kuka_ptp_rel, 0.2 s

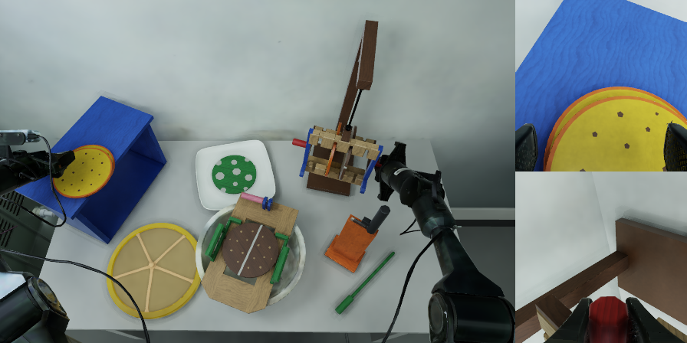R joints -5 96 -67 16 19 84, 470 -311 188, 74 3 -68, -67 22 -71, 17. L joints 43 102 -93 -55 64 62, 433 468 291, 78 -24 -58, -15 -97 19, 69. Camera -2 -11 944, 51 2 -86, 0 -100 -2

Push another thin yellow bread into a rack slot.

R: GRIP(0.0)
L: PTP_REL {A1 0.07, A2 1.65, A3 -1.56, A4 0.12, A5 0.74, A6 1.83}
L: GRIP(70.1)
